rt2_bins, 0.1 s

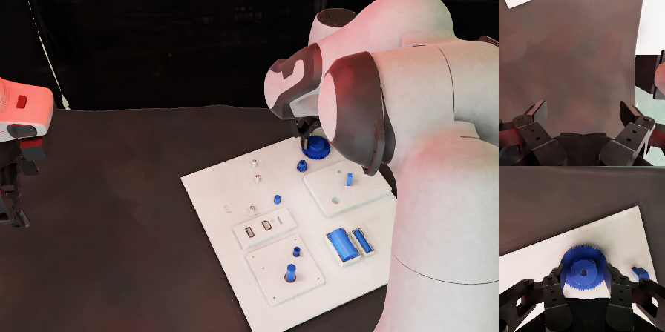R 615 -225 36, 0 0 -100, 5 -100 0, 45. L 324 256 289, -3 -3 -100, -100 -5 3, 85. Camera -128 -50 961, 59 -2 -81, -4 -100 0

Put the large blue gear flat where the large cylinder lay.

0 128 128 128 128 128 128 239 128 128 128 128 128 128 0
